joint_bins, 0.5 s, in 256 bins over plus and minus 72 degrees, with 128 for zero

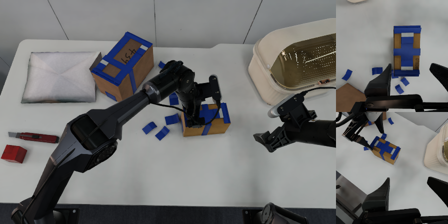R joints -24 64 -42 29 57 -71, 245 -316 217, 41 28 -87, 57 -82 0, 99. L joints -47 136 -122 -12 66 41, 335 -115 139, 3 -32 -95, -100 -10 0, 96. Camera -8 -8 845, 43 -2 -90, -1 -100 2

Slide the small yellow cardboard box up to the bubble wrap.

128 128 128 128 128 128 255 127 134 127 128 124 128 250
